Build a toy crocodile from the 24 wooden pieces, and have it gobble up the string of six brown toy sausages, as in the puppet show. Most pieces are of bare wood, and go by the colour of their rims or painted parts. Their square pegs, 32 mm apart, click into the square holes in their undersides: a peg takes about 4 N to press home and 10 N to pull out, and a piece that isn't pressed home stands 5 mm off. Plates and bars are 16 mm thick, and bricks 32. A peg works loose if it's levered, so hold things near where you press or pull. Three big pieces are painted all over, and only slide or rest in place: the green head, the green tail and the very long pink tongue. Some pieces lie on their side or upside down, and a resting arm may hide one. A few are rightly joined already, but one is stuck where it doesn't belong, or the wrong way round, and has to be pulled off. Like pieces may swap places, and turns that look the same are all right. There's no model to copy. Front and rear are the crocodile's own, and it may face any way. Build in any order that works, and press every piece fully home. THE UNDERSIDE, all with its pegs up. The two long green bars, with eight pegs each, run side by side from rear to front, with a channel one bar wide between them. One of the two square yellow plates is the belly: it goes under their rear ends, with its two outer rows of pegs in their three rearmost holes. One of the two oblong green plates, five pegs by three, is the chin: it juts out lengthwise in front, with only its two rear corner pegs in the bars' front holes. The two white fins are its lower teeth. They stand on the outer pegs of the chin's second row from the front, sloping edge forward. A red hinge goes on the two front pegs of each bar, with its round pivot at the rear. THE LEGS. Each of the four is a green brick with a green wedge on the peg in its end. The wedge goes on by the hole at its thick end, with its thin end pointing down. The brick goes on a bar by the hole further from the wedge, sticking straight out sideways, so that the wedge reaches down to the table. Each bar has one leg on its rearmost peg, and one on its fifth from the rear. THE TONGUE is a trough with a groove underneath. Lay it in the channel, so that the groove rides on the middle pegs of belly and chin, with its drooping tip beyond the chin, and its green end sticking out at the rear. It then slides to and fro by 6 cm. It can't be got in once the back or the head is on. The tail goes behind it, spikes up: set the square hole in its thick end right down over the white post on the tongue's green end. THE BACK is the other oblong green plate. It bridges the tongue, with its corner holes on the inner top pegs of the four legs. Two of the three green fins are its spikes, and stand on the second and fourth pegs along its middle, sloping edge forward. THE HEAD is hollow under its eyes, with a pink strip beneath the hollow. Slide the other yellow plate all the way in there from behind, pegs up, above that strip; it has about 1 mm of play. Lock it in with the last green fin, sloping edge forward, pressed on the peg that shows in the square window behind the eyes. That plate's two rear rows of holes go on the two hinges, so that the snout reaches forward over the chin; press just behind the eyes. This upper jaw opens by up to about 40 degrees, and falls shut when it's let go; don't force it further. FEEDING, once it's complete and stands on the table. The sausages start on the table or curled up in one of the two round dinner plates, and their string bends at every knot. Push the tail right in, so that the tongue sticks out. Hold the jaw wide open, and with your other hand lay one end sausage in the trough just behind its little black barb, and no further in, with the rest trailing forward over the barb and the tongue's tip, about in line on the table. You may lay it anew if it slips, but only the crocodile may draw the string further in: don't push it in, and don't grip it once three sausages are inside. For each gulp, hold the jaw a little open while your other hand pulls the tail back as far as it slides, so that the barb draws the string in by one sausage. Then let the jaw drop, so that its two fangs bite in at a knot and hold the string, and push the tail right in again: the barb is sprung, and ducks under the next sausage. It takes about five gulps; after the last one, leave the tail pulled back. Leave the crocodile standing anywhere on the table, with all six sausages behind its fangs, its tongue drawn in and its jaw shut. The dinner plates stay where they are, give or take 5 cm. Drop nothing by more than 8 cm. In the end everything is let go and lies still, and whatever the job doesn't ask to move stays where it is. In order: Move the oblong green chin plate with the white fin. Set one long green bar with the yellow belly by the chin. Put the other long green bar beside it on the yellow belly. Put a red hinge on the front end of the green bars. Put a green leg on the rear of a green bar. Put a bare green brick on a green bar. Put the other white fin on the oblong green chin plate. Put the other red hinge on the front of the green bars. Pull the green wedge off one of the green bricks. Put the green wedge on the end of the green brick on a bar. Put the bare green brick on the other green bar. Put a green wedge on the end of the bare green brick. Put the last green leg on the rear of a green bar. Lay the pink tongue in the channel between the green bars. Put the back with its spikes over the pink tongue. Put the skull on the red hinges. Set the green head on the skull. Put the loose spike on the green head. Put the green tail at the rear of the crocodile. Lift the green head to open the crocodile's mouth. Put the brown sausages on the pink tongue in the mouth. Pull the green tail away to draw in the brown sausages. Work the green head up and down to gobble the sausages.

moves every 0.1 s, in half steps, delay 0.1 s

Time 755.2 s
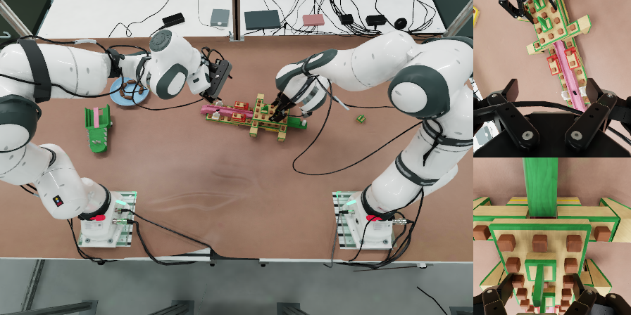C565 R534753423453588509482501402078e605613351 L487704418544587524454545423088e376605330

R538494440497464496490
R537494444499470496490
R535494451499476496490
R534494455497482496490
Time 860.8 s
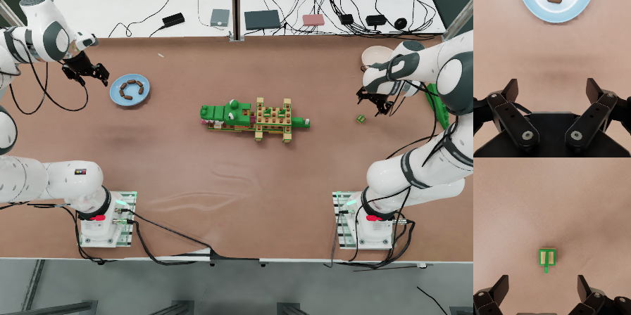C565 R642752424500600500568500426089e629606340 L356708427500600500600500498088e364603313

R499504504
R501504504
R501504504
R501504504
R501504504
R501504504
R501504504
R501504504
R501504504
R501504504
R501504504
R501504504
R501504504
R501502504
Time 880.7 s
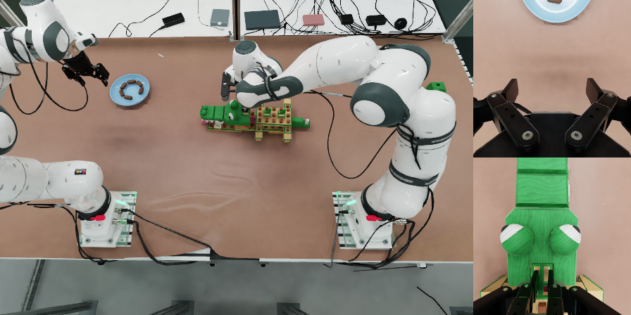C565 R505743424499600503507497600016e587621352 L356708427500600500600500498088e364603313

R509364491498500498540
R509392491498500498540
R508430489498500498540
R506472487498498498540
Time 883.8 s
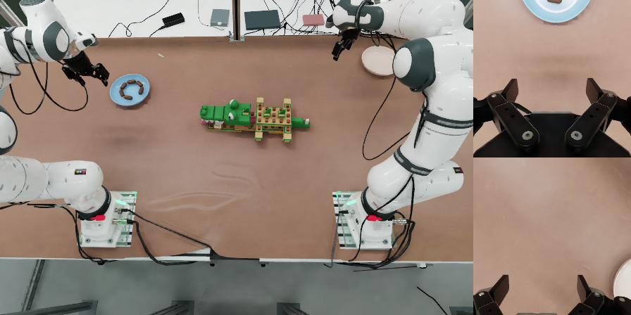C565 R616730484503600500573498568088e622622371 L356708427500600500600500498088e364603313

R482496505
R491496505
R499496506
R501496506
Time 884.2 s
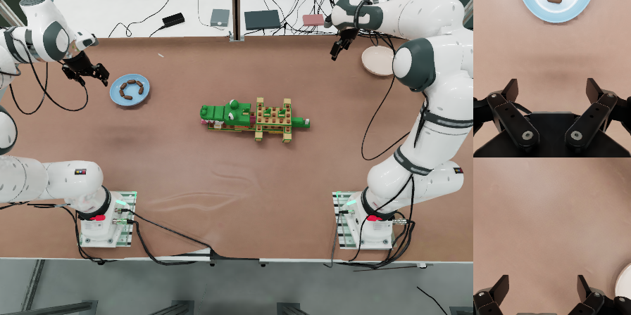C565 R613729484502600500572498569088e622622371 L356708427500600500600500498088e364603313

R501498504
hold
hold
hold
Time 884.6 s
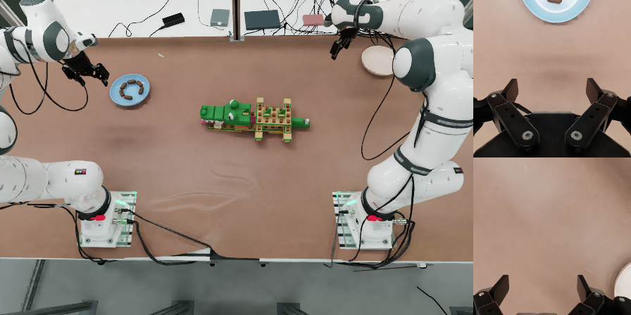C565 R613729485502600501573498568088e622622371 L356708427500600500600500498088e364603313

hold
hold
hold
R523504503500502498500e507504503
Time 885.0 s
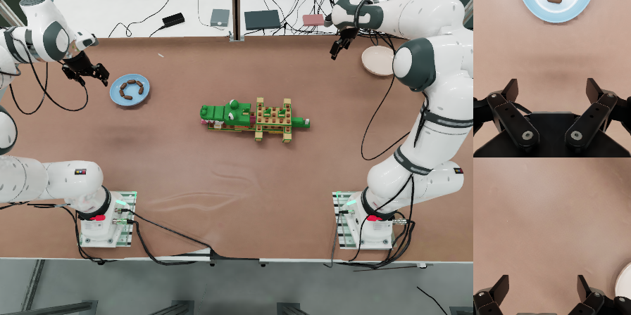C565 R613729485502600500574499568088e622623371 L356708427500600500600500498088e364603313

R576514509500512500500e524508511
R660530514500526500500e549516519
R750546511500540500500e581526527
R708540511500532500500e568524523
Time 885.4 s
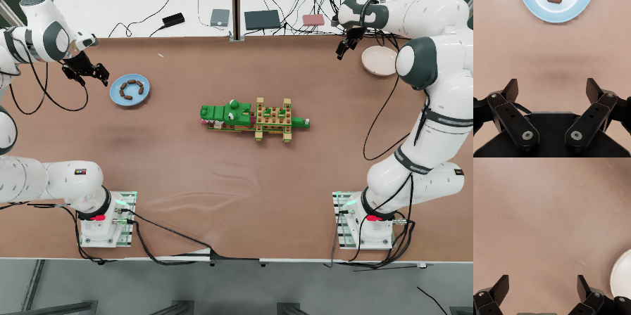C565 R630732485502600499580499560088e628624373 L356708427500600500600500498088e364603313

R754550498502540502500e586530522
R789560475504546501500e603536516
R717546479504534501500e578528509
R759556449504540501500e597532500
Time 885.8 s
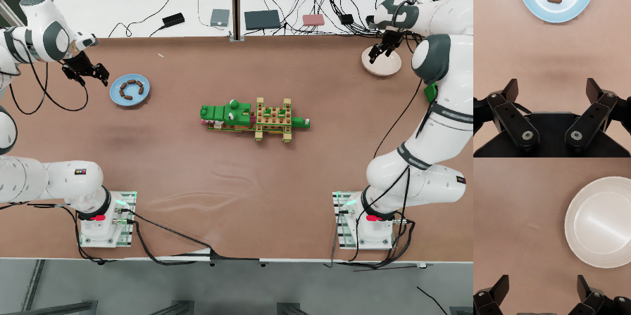C565 R673740481501600498592500538088e642628375 L356708427500600500600500498088e364603313

R781560418504546501500e606536491
R705544438506532501500e579528491
R722548412506536501500e586530482
R708548402506536501500e583530476
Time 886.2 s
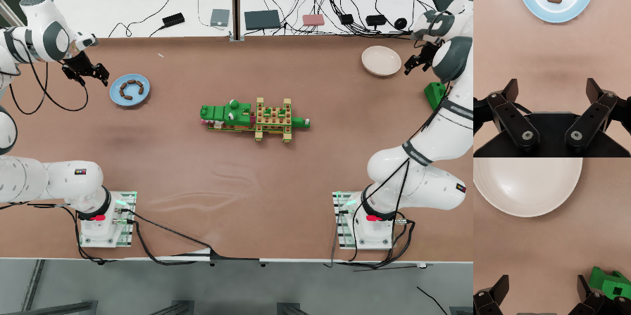C565 R712748467501600497599500516088e657633373 L356708427500600500600500498088e364603313

R690544398506534501500e577528473
R646534419506526501500e559522477
R581520460506514501500e533514487
R524508499506502501500
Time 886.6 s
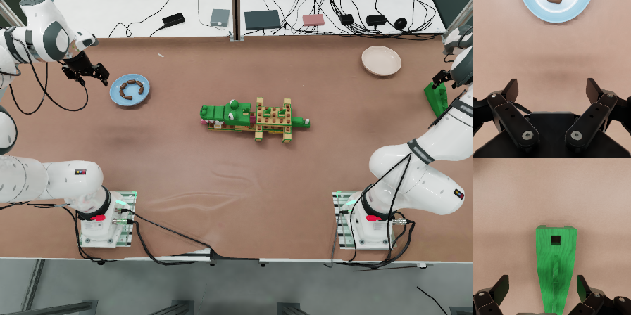C565 R739754450500600497600500498088e667636369 L356708427500600500600500498088e364603313

R489500524506496501500
R480496529506494501500
R487498520506496499500
R494498513
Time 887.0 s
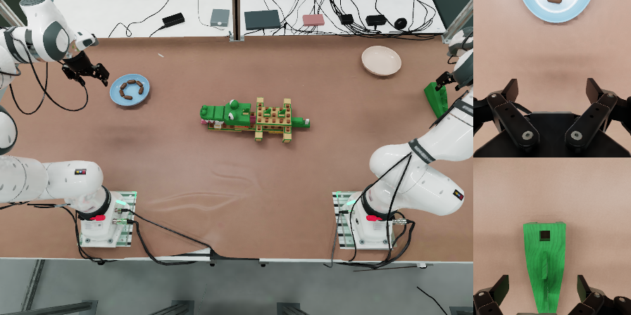C565 R738754452500600498600500499088e669637369 L356708427500600500600500498088e364603313

R497500508
hold
hold
R497502496
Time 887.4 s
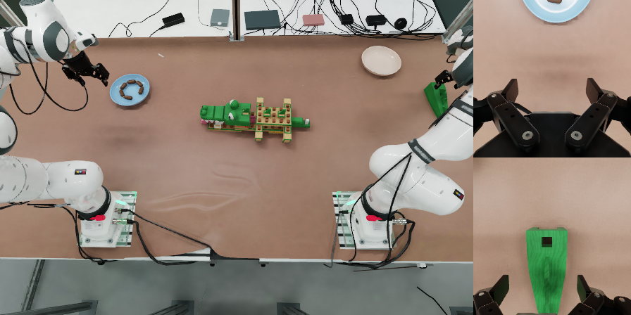C565 R738754454500600500600500499088e668637369 L356708427500600500600500498088e364603313

R497502494
R495500497
R495498497
R498496498
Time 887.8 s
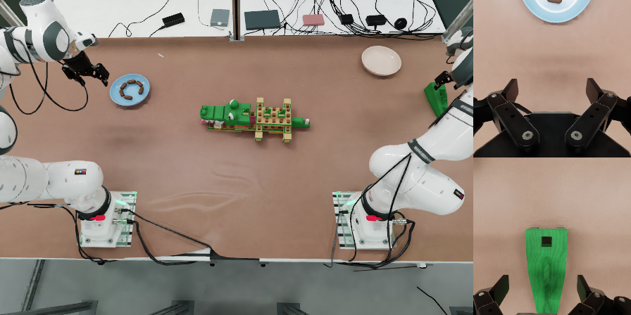C565 R738754453500600500600500500088e668637369 L356708427500600500600500498088e364603313

R498494498
R498494498
R498494498
R498494498
R498496498
R497496496
R497498496
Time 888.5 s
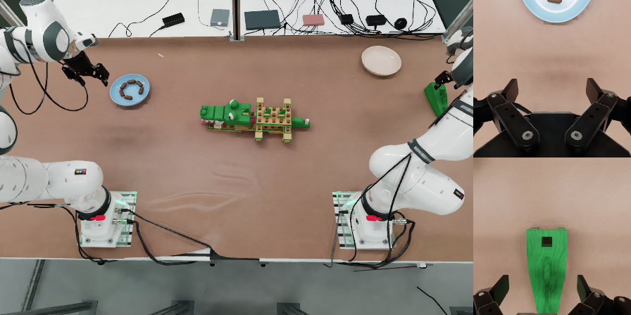C565 R738754453500600500600500500088e668637369 L356708427500600500600500498088e364603313

hold
hold
hold
hold
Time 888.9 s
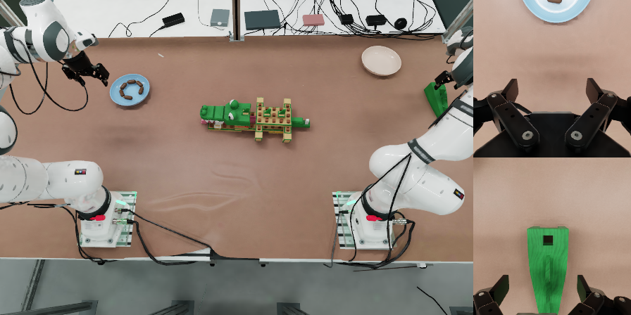C565 R738754453500600500600500500088e668636369 L356708427500600500600500498088e364603313

hold
R506522499500500500494
R510542499500498500494
R510560501500498500494
R513574504
R511572508
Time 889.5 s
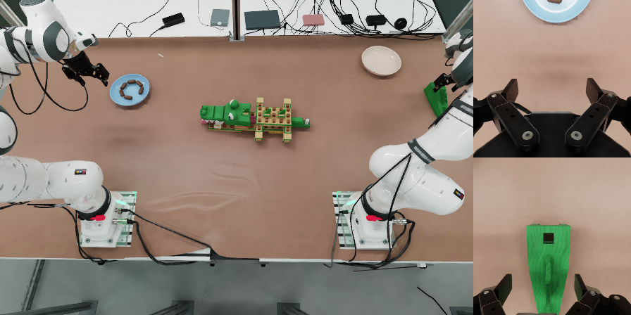C565 R737758451500600499600500500082e668638370 L356708427500600500600500498088e364603313

R512564510
R512544510
R512526512
R514514512
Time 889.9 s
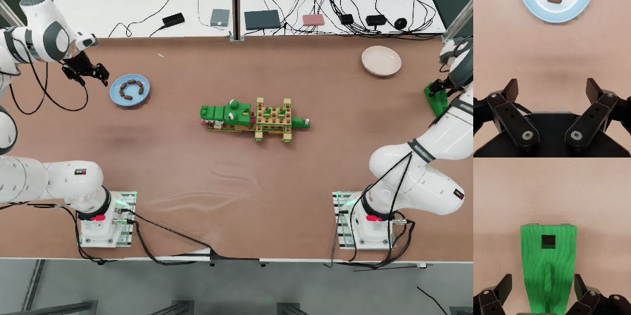C565 R737765451500600499600500500082e669640371 L356708427500600500600500498088e364603313

R514510512
R514510512
R514510512
R512510512502500500460
R510512511502500500460
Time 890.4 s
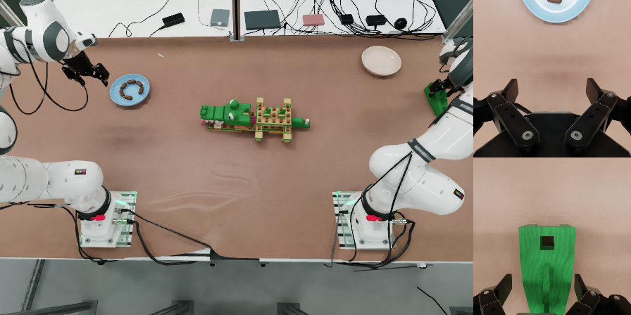C565 R738765452500600499600500501081e670641372 L356708427500600500600500498088e364603313

R507510507500500500460
R505506503500500502460
R502506500500500502460
R500506500500500502460
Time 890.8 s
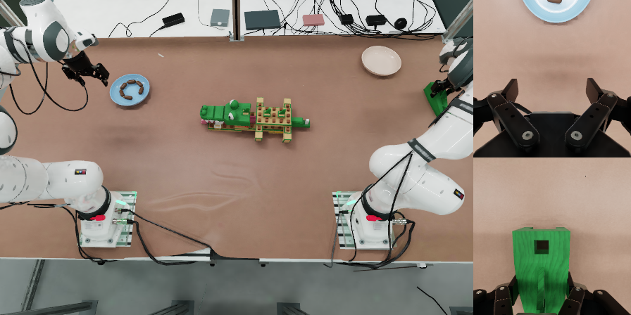C565 R739766453500600500600500501059e670642372 L356708427500600500600500498088e364603313

R500506500500502502460
R500506498
R500506498
R500506498
R498506498
R498496498
R498488498
R498462498
R498436498
R496404499
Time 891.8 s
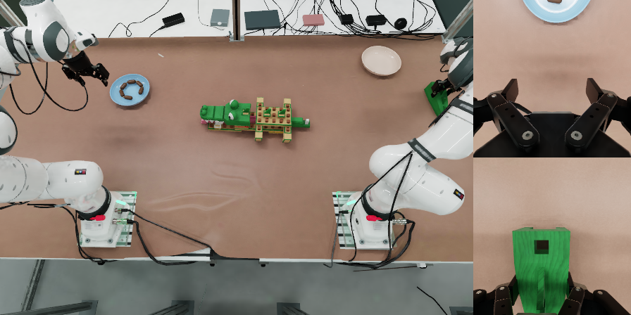C565 R740765453501600500600499500059e670642372 L356708427500600500600500498088e364603313

R491376495
R485390492
R482416488
R480446487
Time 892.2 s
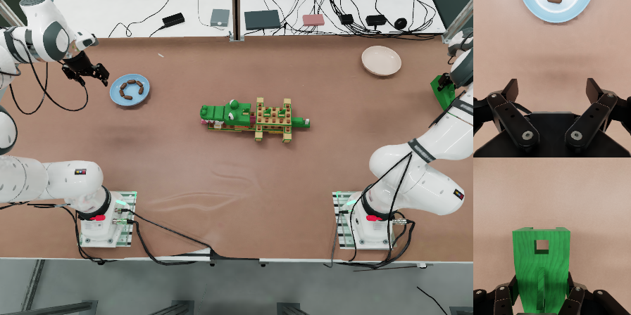C565 R742753455501600501600499500059e669640370 L356708427500600500600500498088e364603313

R478468485
R478476485
R478476485
R480476487
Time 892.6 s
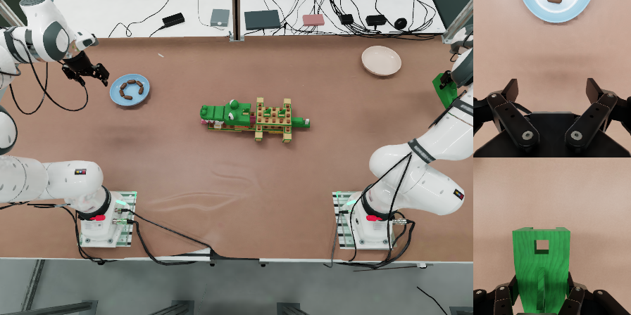C565 R741752454500600500600500500059e669638369 L356708427500600500600500498088e364603313

R484478488
R490482489
R495490493
hold
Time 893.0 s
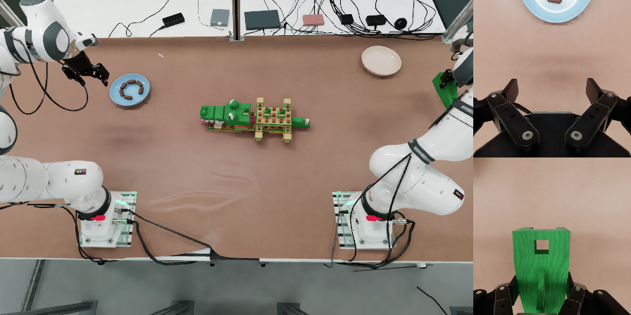C565 R739749453500600500600500500059e668635368 L356708427500600500600500498088e364603313

R502506500
R503508504
R505506505
R505504507
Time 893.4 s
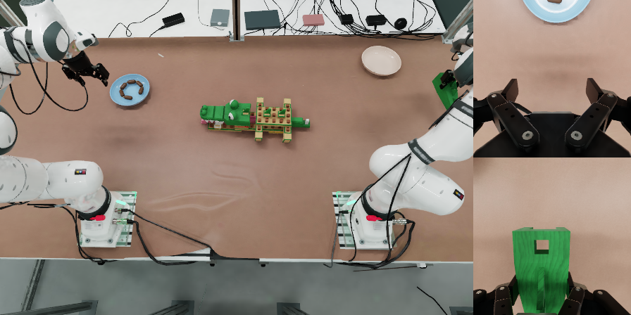C565 R738749452499600500600501500059e667635368 L356708427500600500600500498088e364603313

R505504507
R505504507
R505504507
R505504507
R507504507
R507504507
R505504507
R505502505
R503500504
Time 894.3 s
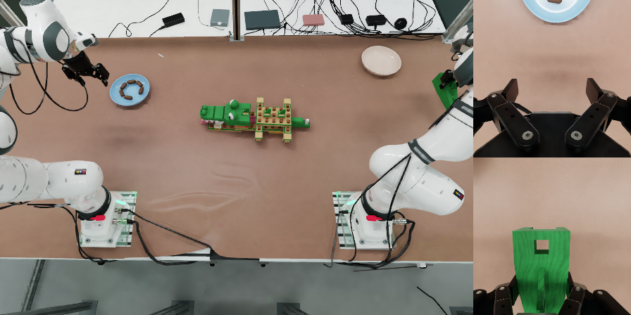C565 R739749452499600500600501500059e668635368 L356708427500600500600500498088e364603313

hold
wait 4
R486500504500496500490e494496501
R454498517500488500490e480486503
R402498534500474500490e458472504
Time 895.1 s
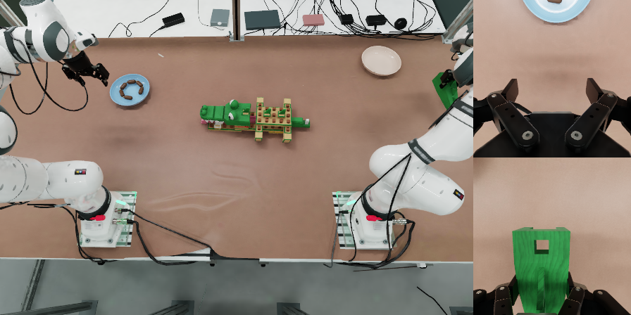C565 R738749454499600501600501501059e666635369 L356708427500600500600500498088e364603313

R337496547500458498490e430454504
R272492547498444498490e401432498
R219484530498430498490e376412483
R286478500497446496490e401422474
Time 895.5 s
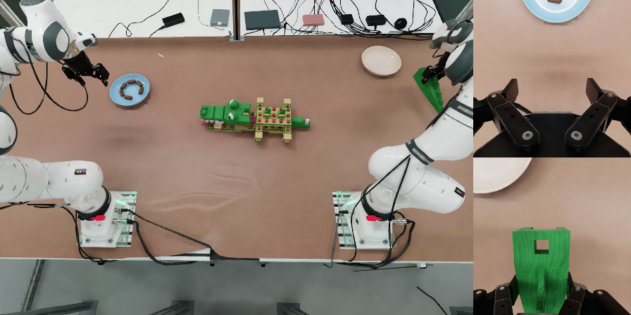C565 R711751466498600501597502524059e658632371 L356708427500600500600500498088e364603313

R270476474499440496490e395414456
R252480444499432496490e392410437
R213486416499416496490e381406418
R278488418499436496490e407424426
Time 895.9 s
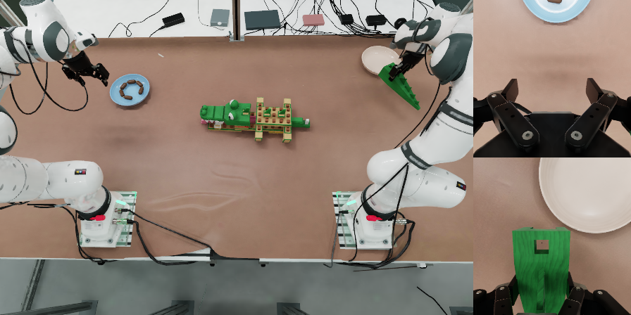C565 R672750467498600501584502555059e643623368 L356708427500600500600500498088e364603313

R270488391499432496490e408424410
R277490364501426496490e416428395
R268496333501416496490e420428378
R333494360501438496490e443444395
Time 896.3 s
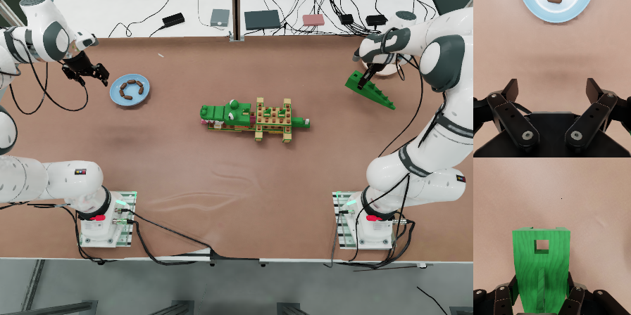C565 R634752455498600500558502581059e630615359 L356708427500600500600500498088e364603313

R347494344504438497490e454448387
R370494339504436497490e467452383
R381500329504434497490e477458380
R395500331504438497490e485462383
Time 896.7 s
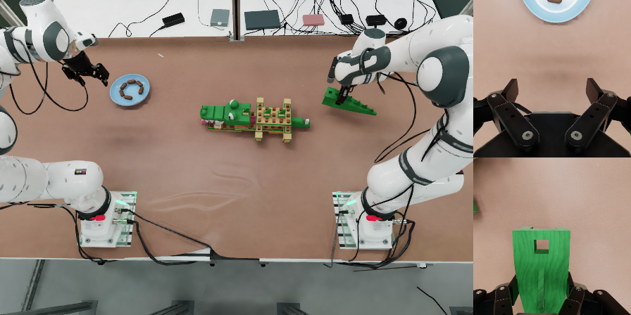C565 R609753435498600499530501595059e623609348 L356708427500600500600500498088e364603313

R425498353504450497490e495470394
R460492391506464499490e504476415
R490488433506478499490e509484436
R507486463504486499490
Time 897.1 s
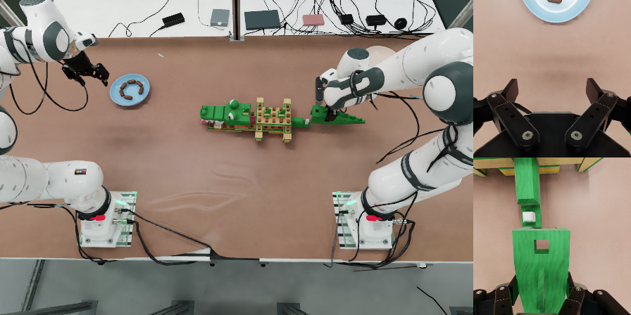C565 R597755419498600499511501599059e620606339 L356708427500600500600500498088e364603313

R511486478504492497490
R512488484504494497490
R510488482504494497490
R510488482504494497490
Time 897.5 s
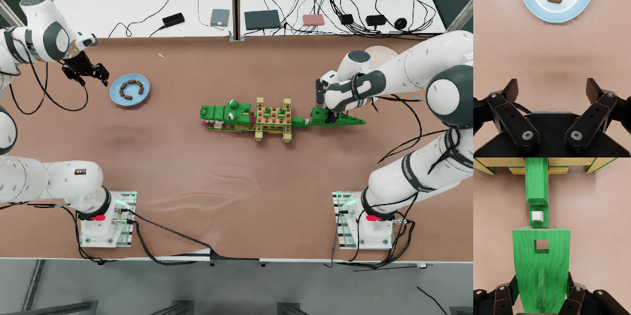C565 R597755418498600500509501600059e621605337 L356708427500600500600500498088e364603313

R508490483502494498490
R508490487
R505494491
R504496497
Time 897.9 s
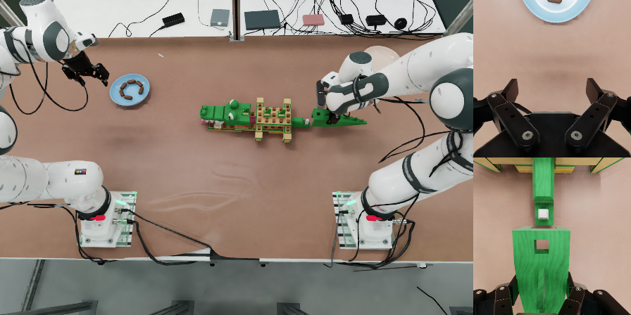C565 R598753416499600501507499600059e621605335 L356708427500600500600500498088e364603313

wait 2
R500504502
R500504502
R500504502
R500504502
R500504502
R500504502
R500504502
R500504502
R500504502
R499504504
R499504504
R499502504
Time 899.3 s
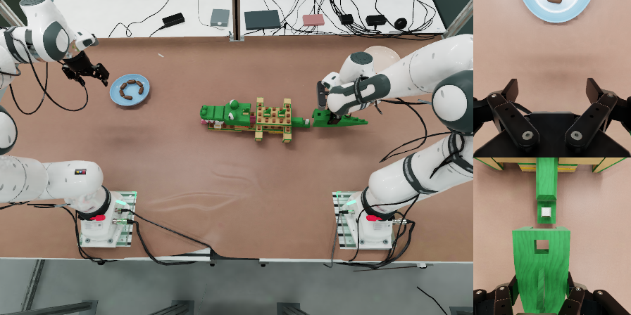C565 R598753415499600501507499600059e622604334 L356708427500600500600500498088e364603313

hold
hold
hold
hold
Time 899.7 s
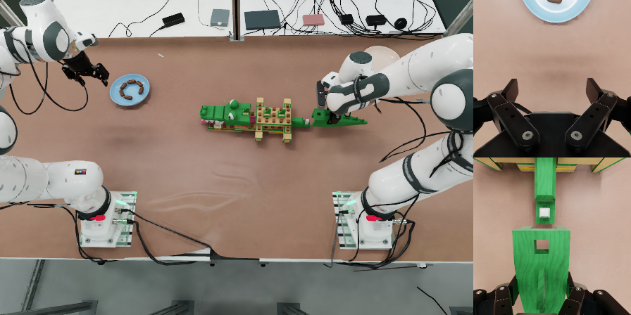C565 R598753416499600500507500600059e621605335 L356708427500600500600500498088e364603313

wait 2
R486500500
R470502502
R458502502
R452504501500502502490
R454506501
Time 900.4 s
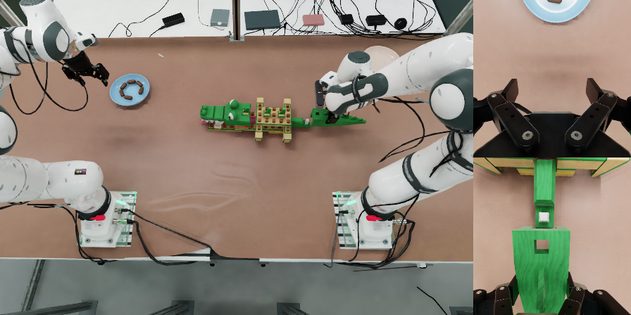C565 R595753417499600501506499600059e621605335 L356708427500600500600500498088e364603313

R460508500
R466510501
R468512501
R472510500
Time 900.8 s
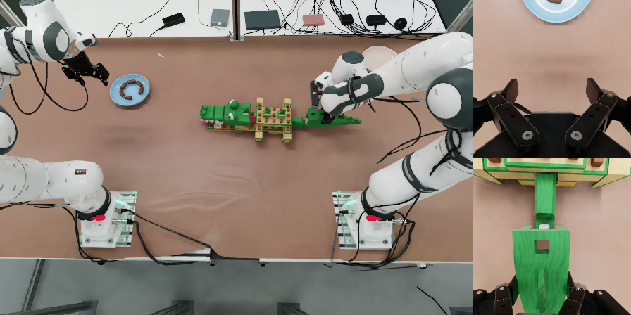C565 R592754417499600500505500600059e620605337 L356708427500600500600500498088e364603313

R476512501
R480516501
R484516500
R484512502
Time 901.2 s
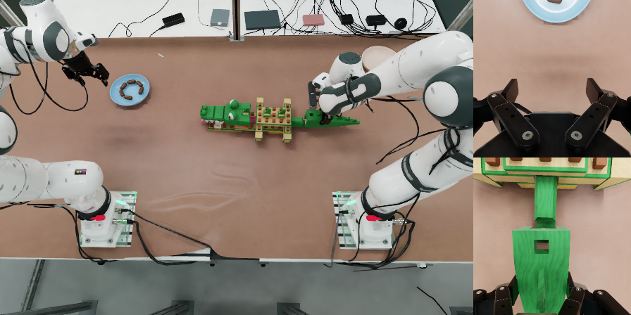C565 R591756416499600499505501600059e619606339 L356708427500600500600500498088e364603313

R484508502502504502490
R484504504505504503490
R484502504505504503490
R484502502505504503490
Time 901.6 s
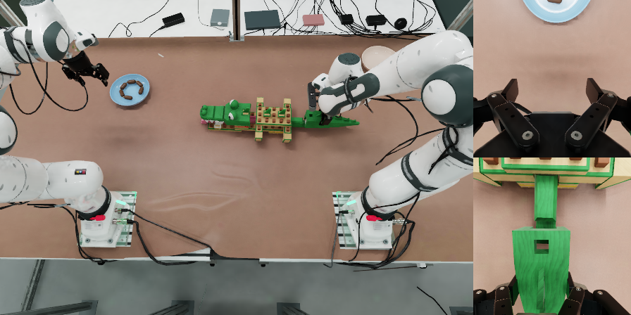C565 R590756417499600499506501600059e619606340 L356708427500600500600500498088e364603313

R488502500
R491502495
R495502495
R499502494
